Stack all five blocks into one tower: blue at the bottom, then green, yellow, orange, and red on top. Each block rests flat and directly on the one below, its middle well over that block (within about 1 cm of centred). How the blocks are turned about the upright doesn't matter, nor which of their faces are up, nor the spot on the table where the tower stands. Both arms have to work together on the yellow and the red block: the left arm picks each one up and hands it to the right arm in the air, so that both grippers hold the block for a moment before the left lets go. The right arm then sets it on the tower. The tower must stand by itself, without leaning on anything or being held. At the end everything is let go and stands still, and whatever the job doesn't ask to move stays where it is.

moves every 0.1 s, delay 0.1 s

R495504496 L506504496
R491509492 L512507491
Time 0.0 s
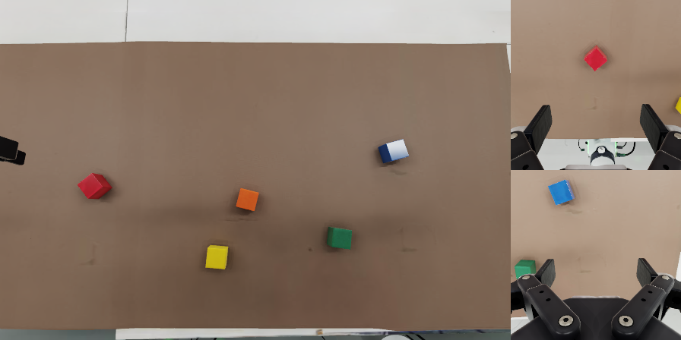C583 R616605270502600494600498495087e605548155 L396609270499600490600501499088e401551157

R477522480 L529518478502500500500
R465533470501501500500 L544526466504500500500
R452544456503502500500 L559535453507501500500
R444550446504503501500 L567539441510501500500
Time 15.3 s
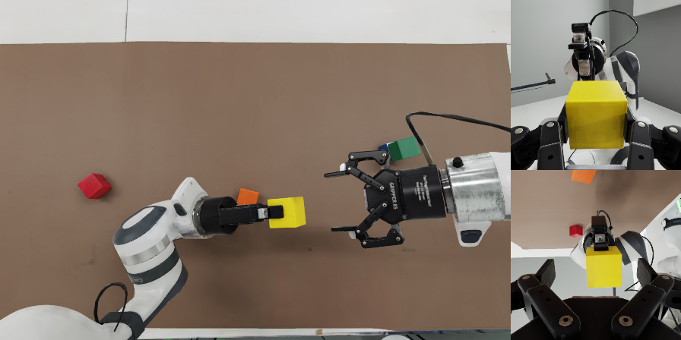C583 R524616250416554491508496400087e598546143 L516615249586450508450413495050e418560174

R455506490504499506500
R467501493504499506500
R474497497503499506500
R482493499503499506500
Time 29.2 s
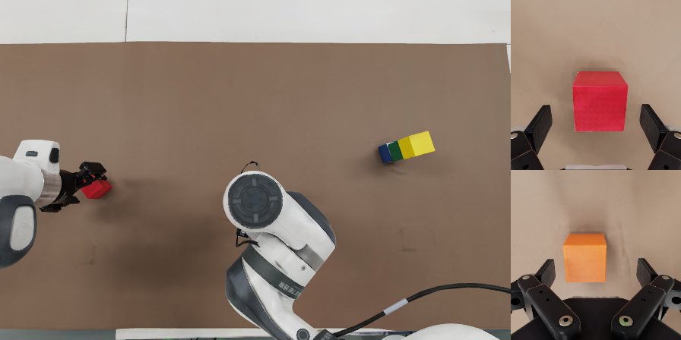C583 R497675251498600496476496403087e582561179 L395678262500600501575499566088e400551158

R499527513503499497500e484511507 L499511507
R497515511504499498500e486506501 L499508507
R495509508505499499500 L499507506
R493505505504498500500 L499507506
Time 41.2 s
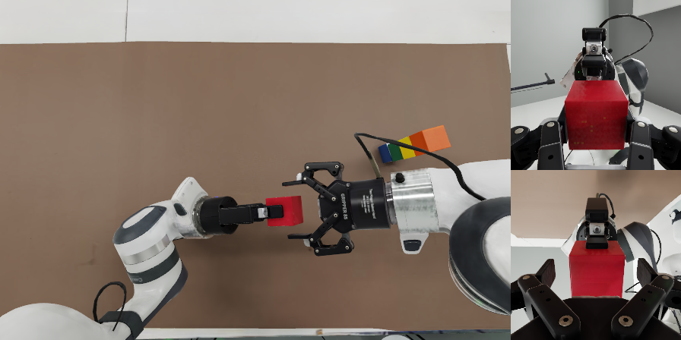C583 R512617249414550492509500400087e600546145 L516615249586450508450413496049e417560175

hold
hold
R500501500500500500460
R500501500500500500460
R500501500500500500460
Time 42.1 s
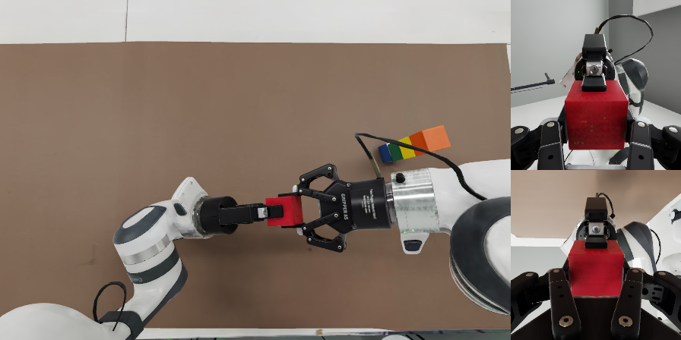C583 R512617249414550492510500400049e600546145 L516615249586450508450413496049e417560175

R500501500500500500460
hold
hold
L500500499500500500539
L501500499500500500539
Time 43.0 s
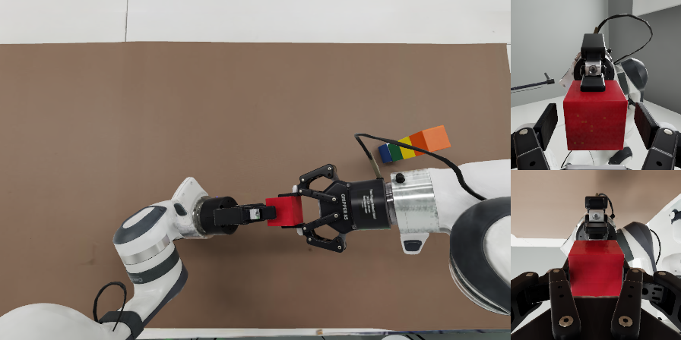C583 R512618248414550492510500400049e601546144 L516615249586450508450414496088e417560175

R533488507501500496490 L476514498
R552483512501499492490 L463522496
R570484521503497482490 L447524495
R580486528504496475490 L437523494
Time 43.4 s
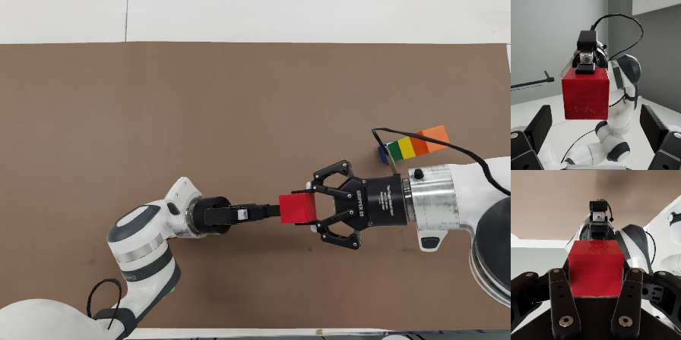C583 R523615251416554492511501401049e602546144 L509618249586450507450414497088e415560176

R581490535505496469490 L440516494
R580494539505496467490 L447510493
R578500543504496465490 L463505493
R578504547504496465490 L475502492
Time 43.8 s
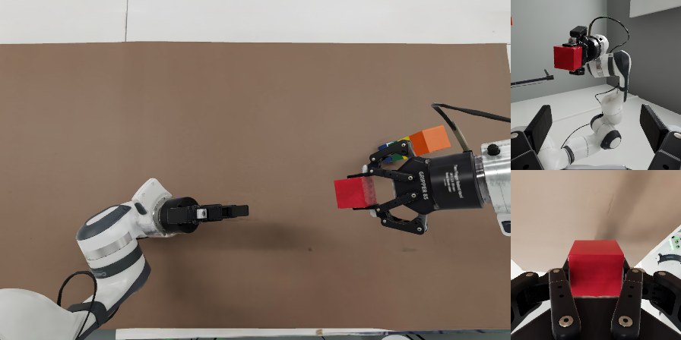C583 R548613259437577493516505401049e603546146 L492622249586449508449414498088e410561178

R579508551503496465490 L487500492
R580509553503496465490 L494500492
R579510553504497466490 L497499492
R576510552504497467490 L497499493
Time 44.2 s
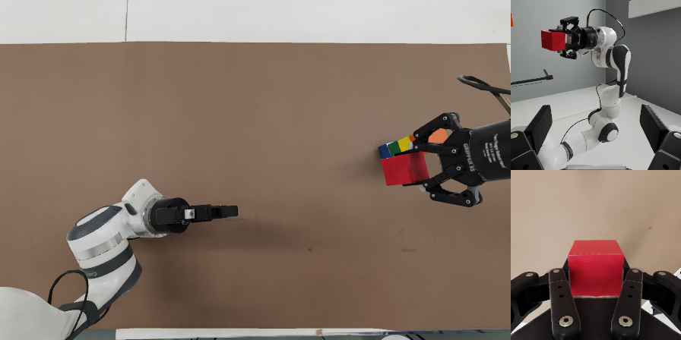C583 R571616270466594495523504403049e603548153 L489623249586449508449414498088e409561178

R569512547504498471490 L497499493
R564513543503499473490 L497499493
R554518537503500479490 L497499493
R545522533503500484490 L498498495
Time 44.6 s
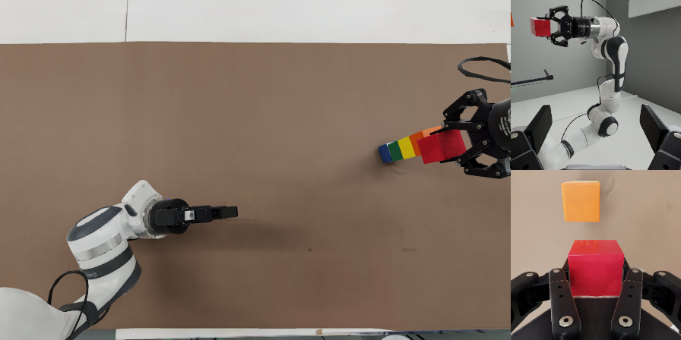C583 R591621280492600497527499404049e603550162 L489623248586449508449414496088e409560177

R531524527503501490490 L499497496
R521525522503501493490 L501497498
R514520517503500494490 L502499499
R511515513503500495490 L502501500
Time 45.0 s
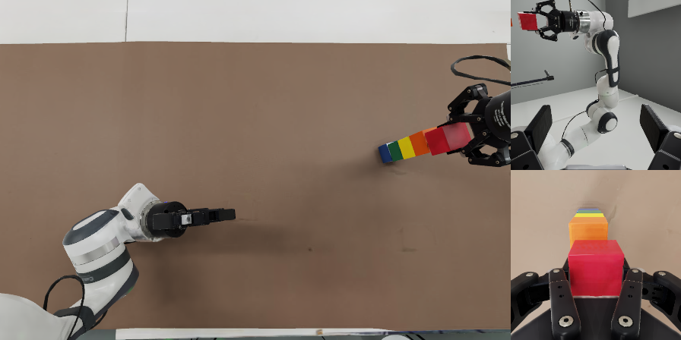C583 R595628284496600497526499404049e603551166 L488622246586449508449414495088e409559176

R510509510503500495490 L502502501
R509504509503499495490 L501503502
R509501509503499495490 L501503502
R509500509503499495490 L501503502
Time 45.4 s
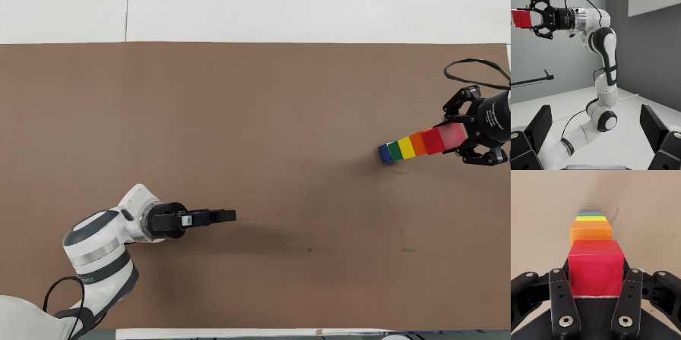C583 R595630284496600498526499404049e603551166 L488622246586449508450414496088e409559176

R509500509503499495490 L501503502
R509500509503499495490 L501502502
R506501507502500497490 L501502502
R503501505 L501501502
R501502503 L501501502
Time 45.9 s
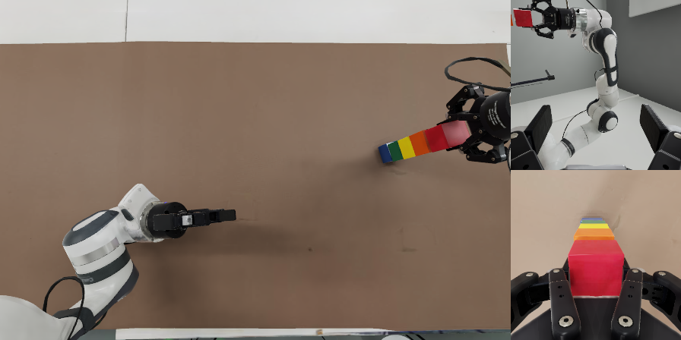C583 R597630286499600500527500404049e603551167 L488622246586450508450414496088e409559176

R500501502
hold
hold
hold
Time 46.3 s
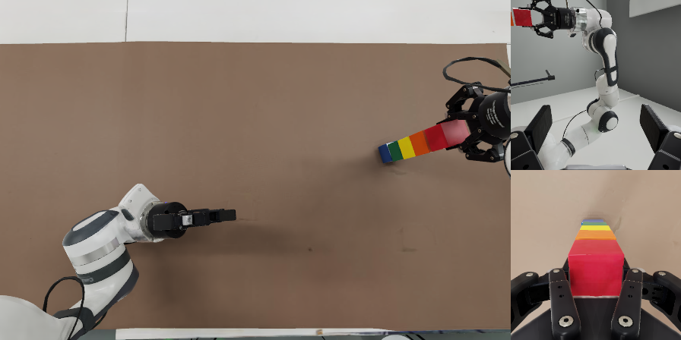C583 R597630286500600500527500404049e603551167 L488622246586450508450413496088e409559176

hold
hold
hold
hold
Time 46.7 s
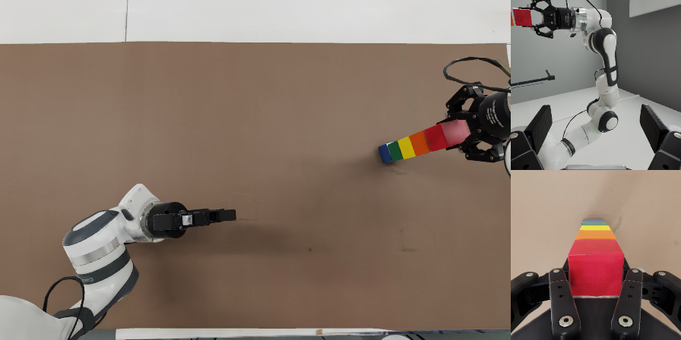C583 R597630286500600500527500404049e603551167 L488622246586450508450413496088e409559176

hold
hold
hold
hold
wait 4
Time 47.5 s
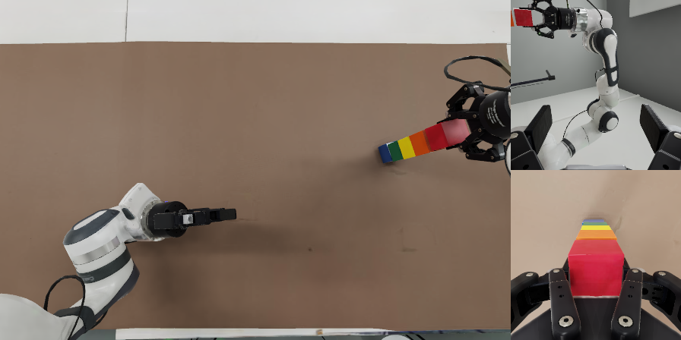C583 R597630287500600500526500404049e603551167 L489623247586450508450413496088e409559176

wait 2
R500503500
R501506500
R501507500
R501507500
R501505500
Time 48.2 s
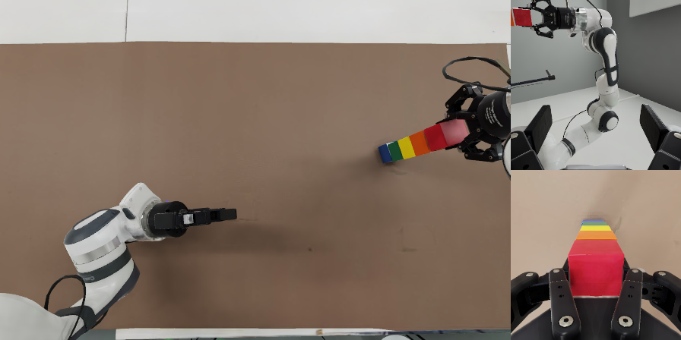C583 R597631286500600499526499404049e603552167 L489623247586450508450413496088e409560176

R500503500
R500502500
R500502500
R500502500
R500502500
R500503499501500500538
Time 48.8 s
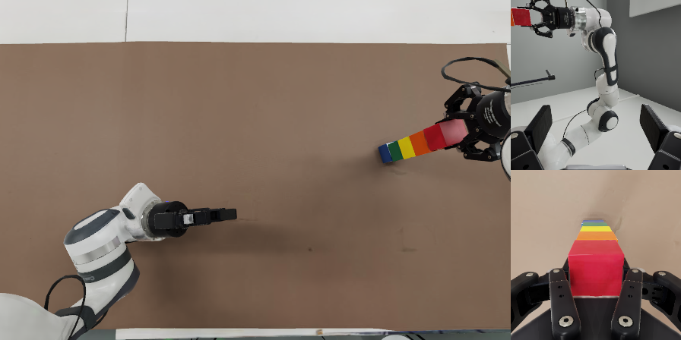C583 R597631287500600499526500404049e603552168 L489623247586450508450413496088e409560176

R500503498500500500538
R500503498500500500538
R500503497500500500533
R500494498500500500520
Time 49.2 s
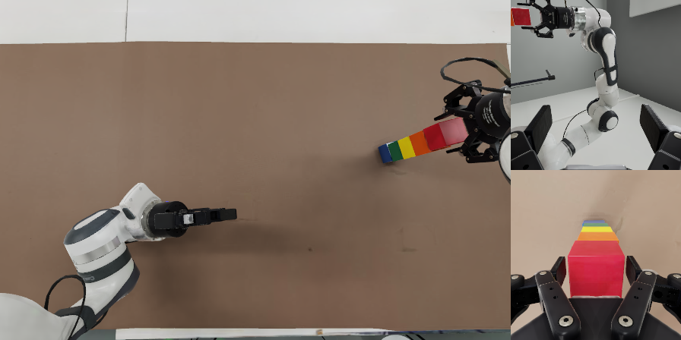C583 R597633287500600500526500404083e603552168 L489623247586450508450413496088e409560176

R500486498500500500508
R500466498
R500448498
R500438497
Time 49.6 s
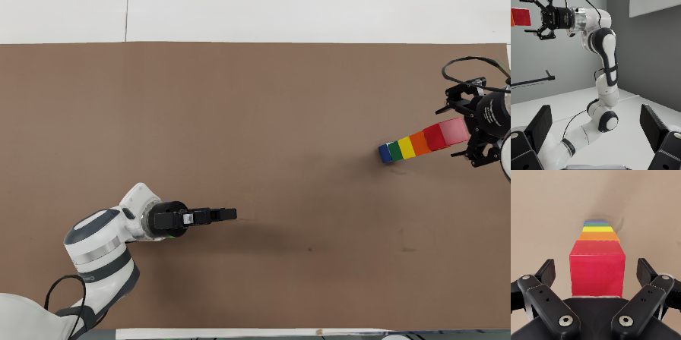C583 R597628287500600501526501404087e603551167 L489623247586450508450413496088e409560176

R501435497
R501449497
R501462498
R501478498
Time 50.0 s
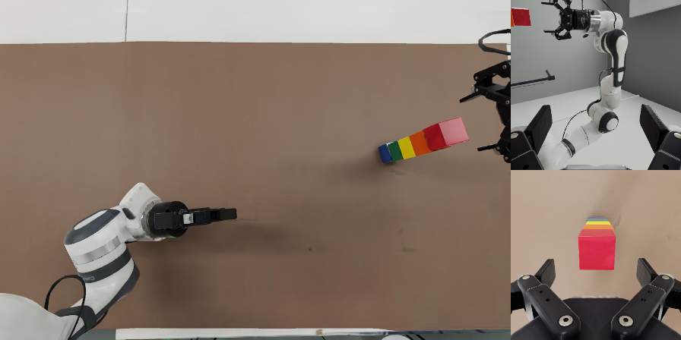C583 R597613287500600502526502404087e603551166 L489623247586450508450414496088e409560176

R500488498
R500493498
R500495498
R500495498
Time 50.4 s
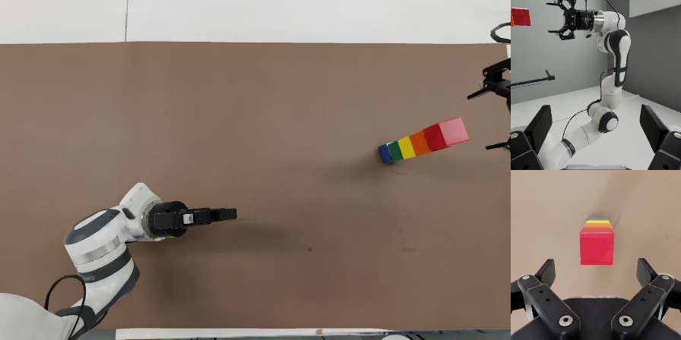C583 R597611287500600502526502404087e603551166 L489623247586450508450414496088e409560176

R500495498
R500495500
R500497502
R500499502
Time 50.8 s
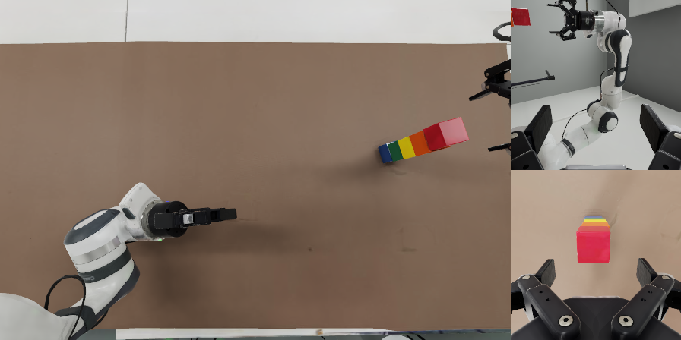C583 R597609286500600500526500404087e603551167 L489622247586450508450414496088e409560176

R500501502
hold
hold
hold
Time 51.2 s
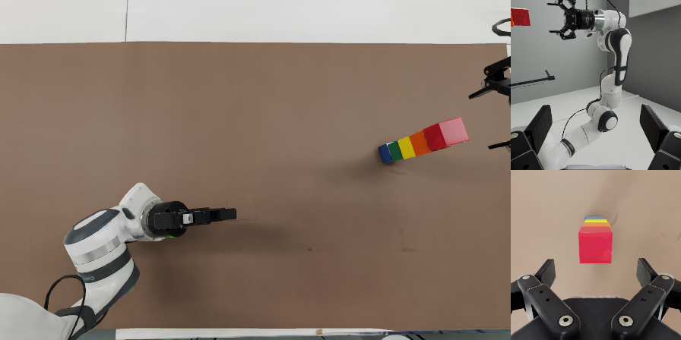C583 R597610287500600500526500404087e603552168 L489622247586450508450414496088e409560176

hold
hold
hold
hold
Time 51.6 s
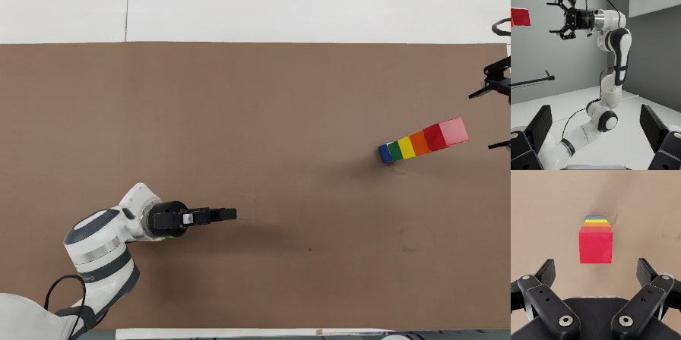C583 R597610287500600500526500404087e603552168 L489622247586450508450414496088e409560176

hold
hold
hold
hold
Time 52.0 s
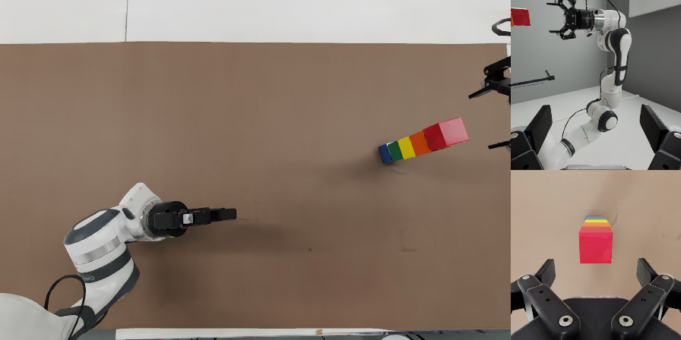C583 R597610287500600500526500404087e603552168 L489622247586450508450414496088e409560176

hold
hold
hold
hold
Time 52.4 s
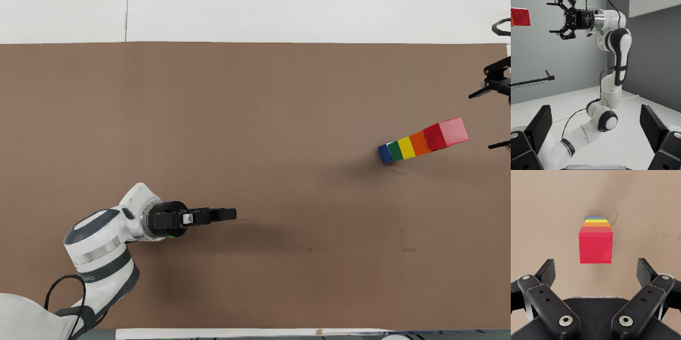C583 R597610287500600500526500404087e603552168 L489622247586450508450414496088e409560176

done
